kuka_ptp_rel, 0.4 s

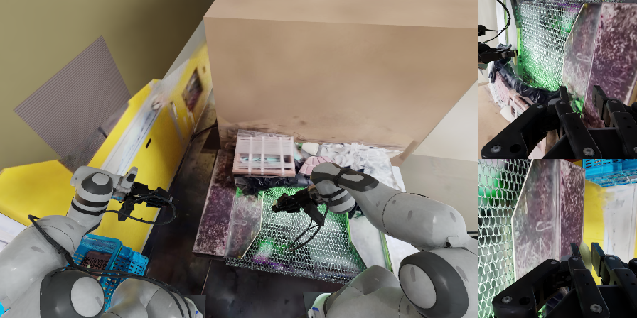R joints 36 -18 -32 -156 60 125 -33, 363 -104 212, -3 81 -58, 10 58 81, 18. L joints -20 -25 48 -142 -30 98 37, 356 312 301, -3 -81 -58, 4 58 -81, 32. Camera -77 33 1129, 62 1 -79, -2 -100 -3

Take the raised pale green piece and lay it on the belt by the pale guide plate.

R: PTP_REL {A1 -5.31, A2 -0.50, A3 1.40, A4 -0.13, A5 -13.04, A6 1.42, A7 7.87}
R: GRIP(0.1)
L: PTP_REL {A1 5.53, A2 -3.84, A3 -2.33, A4 1.14, A5 11.00, A6 -0.28, A7 -1.61}
L: GRIP(31.9)
